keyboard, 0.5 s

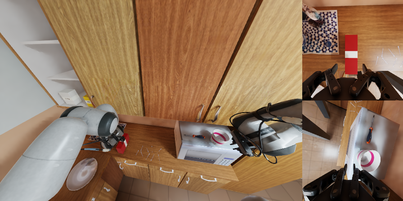R 572 618 306, -1 96 28, -3 -28 96, 26. L -367 895 520, 3 99 16, 98 0 -19, 89. Camera 1068, -1 57 82, 100 2 0

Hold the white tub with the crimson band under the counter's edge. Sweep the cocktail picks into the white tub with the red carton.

R> x1
